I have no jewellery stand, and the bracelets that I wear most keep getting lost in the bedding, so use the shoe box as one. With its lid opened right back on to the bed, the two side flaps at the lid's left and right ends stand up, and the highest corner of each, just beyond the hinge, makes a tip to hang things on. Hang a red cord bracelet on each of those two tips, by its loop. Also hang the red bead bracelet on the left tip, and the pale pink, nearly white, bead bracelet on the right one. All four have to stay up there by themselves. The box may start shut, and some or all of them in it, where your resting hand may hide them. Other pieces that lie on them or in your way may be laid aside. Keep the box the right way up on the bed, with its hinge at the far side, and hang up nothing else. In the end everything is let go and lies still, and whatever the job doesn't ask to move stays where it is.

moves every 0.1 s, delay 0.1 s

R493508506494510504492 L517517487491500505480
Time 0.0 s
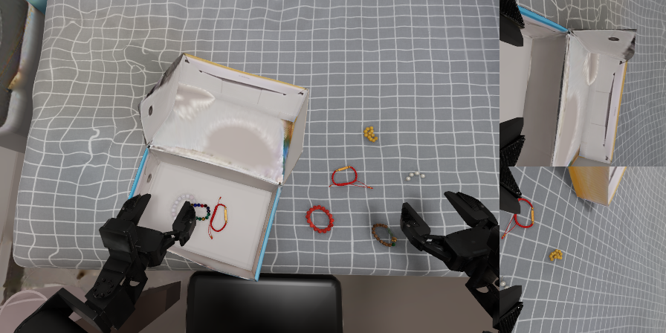C578 R583664267480558579597499525082e580651147 L445666268516559579598498481082e418654152

R487517511491518507492 L534534474482499511480
R482504511494510505493 L532518485489501505483
R485503509494511506488e528493521 L531528478483500509472e489503540
R494505507491511504490e549484521 L524522482487501507479e486500530
R494511508486520507493e534492539 L534532474481501510485e415465562
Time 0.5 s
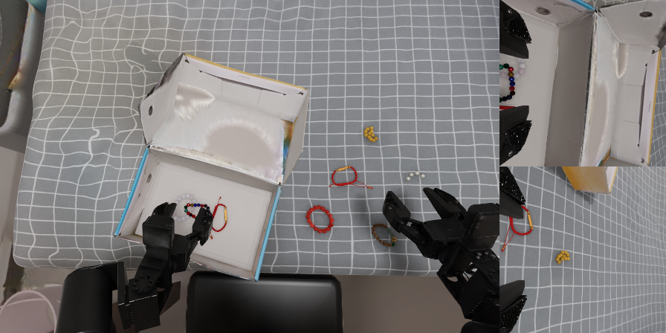C578 R577670271489564576599507508071e576656158 L454676260507574567598506484054e418656164

R490512510481528510489e529493544 L540543467477501512475e370402633
R492506506484524509491e530491535 L523542466479500513479e394395632
R489510505479530512493e527491538 L507562453472495521485e441369666
R488519504474536515489e519493542 L482578457470490527488e476383647
R485530503469539517491e526488544 L461589465469487532492e499403623
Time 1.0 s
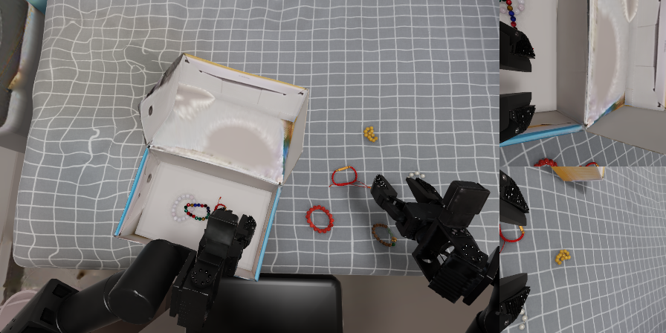C578 R573672278498569573598514489058e584654167 L485678253518582554595499469024e397641197

R481540501465540517485e548471547 L436592483476485533494e502419592
R478546498464537516489e564453555 L426582502485485530500e502437562
R479546497466535513485e566438565 L437557509493489522500e501456537
R483546499468535511489e550436572 L464522511499495511500e501475518
R489545500470536509485e530442574 L494502504
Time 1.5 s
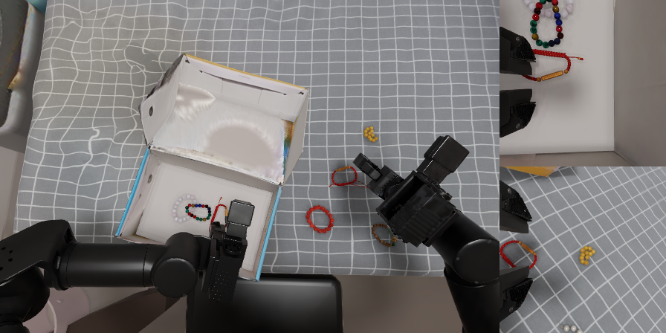C578 R561679285504589546578526444039e599643186 L472704248488594533596520479018e398620225

R495541504472536507489e509453570
R497535508476534506485e492467561
R494525513482528505489e481482547 Le502491508
R494520511489518504493 Le503488509
R498521506492513503500
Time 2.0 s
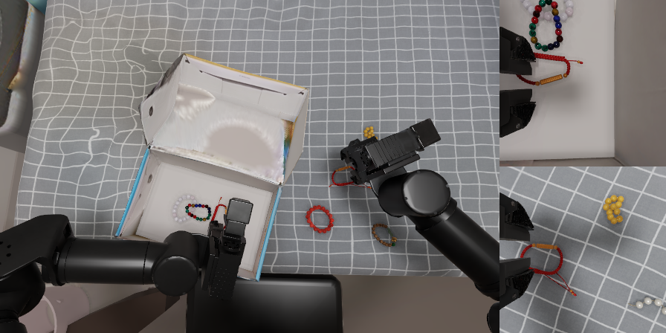C578 R555695288502600506536505407020e601627212 L472704248487594533596520479018e398617227

R501524501495508502500
R500525501498503501500e497497506
R501516499e501494504 Le503490507
R504504500 Le503490507
R501499502
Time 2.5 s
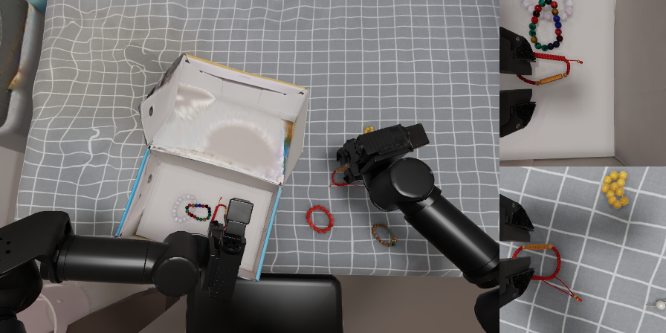C578 R554705288499600500527500404019e597628216 L472704248487594533596520479018e399615229

hold
hold
hold
hold
hold
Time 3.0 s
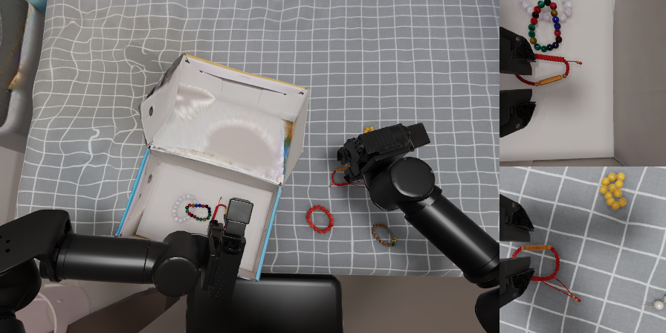C578 R555705289499600500527500404019e597627216 L472704249487594533596521479018e399614230

hold
hold
R500505501 L500504501
R500509501 L500507502
R500512500500499500500 L498509503
R500512500e501494504 L498510502500499501500
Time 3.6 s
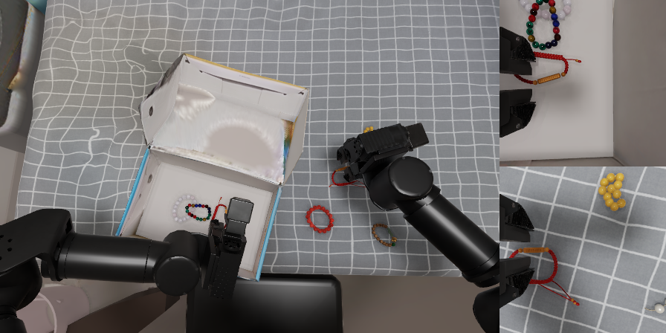C578 R555707289499600500526501404019e597628216 L472705249488594533596520479018e400614230

R500510499e503491506 L498508501e506495507
R503505500 L499506501e506492508
R502504500 L497504503
R501504499 L497505503
R500503499500499501489 L497505503501499500482
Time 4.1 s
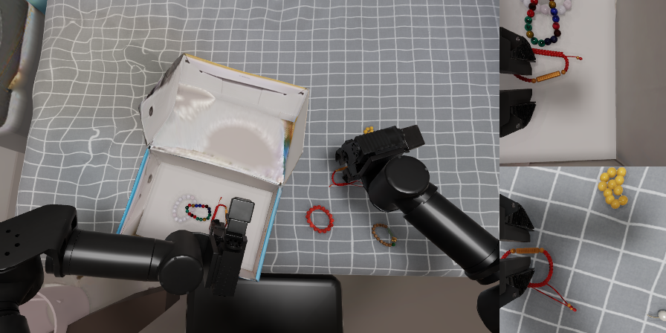C578 R555710290500600500527501404019e597626218 L472708249487594533596521479017e402612232

R499504499500499501489e502493504 L497506504501499500482
R499504497499500500485e502491505 L494505504501499501489e504492506
R501505495498500499490 L494504503501499501494e504490507
R501505494498499499495 L494504503500499501494
R501505494498499500495 L494504503500499502494
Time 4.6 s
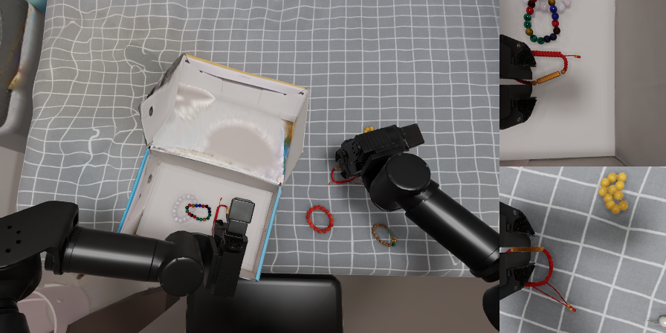C578 R554710291499600502527502404006e598623219 L473708249488594533596519479006e403610234

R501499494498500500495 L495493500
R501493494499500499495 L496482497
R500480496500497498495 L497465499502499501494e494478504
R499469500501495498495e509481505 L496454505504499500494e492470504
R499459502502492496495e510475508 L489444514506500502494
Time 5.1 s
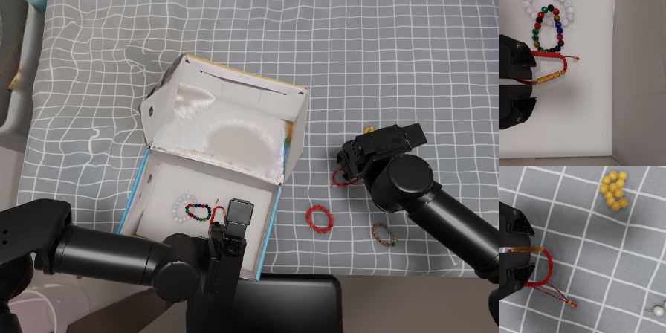C578 R555706289501600500530500404006e599621219 L472699248486593534596521480006e401604235

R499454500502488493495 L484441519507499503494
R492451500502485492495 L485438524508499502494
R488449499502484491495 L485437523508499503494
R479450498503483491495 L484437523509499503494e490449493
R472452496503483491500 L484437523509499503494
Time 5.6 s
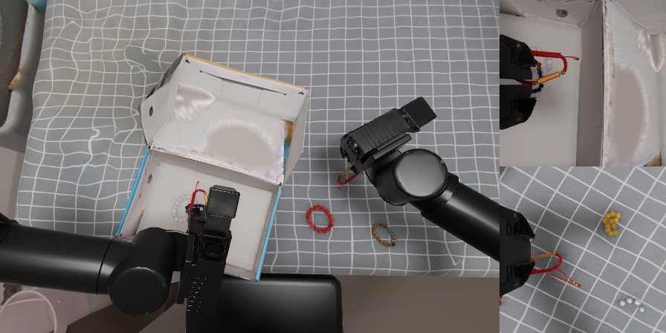C578 R552682289514599505550497413000e601608224 L464669257481588543595528484006e394587233

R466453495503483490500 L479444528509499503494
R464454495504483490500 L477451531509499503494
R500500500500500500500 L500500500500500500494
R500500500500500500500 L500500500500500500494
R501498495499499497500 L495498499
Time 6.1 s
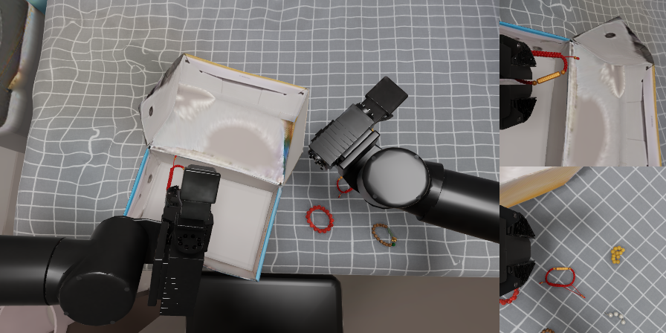C578 R541667288521597511565495424000e596588234 L458652265478583551594532488006e390572228

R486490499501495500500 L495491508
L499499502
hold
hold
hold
